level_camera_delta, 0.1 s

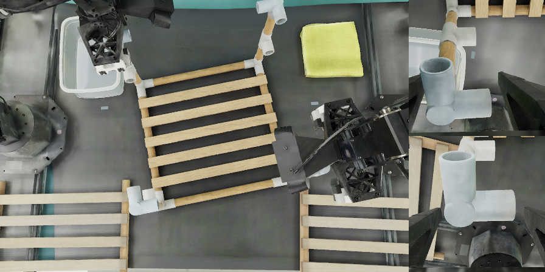R 206 556 73, 1 100 1, -20 0 98, 74. L -177 557 280, -1 100 -2, 17 -2 -99, 62. Camera 811, -2 98 20, 100 2 0

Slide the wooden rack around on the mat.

R488497495500500501499 L494497510502498500499
